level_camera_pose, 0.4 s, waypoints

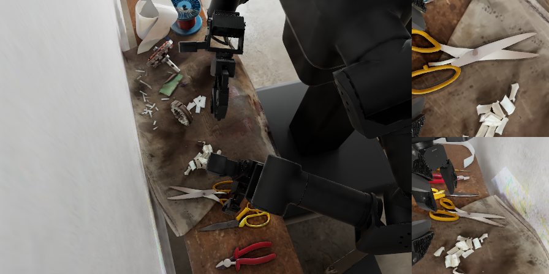R 33 857 464, -10 61 -78, -17 77 62, 37. L 65 1008 282, -30 95 7, 24 0 97, 82. Camera 1043, 0 91 42, 100 0 0
R508714366490561422483577562037 L516752320470595507524500597082

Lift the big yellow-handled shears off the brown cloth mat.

R508714366490561422483577562038 L514758321470595507523500597082
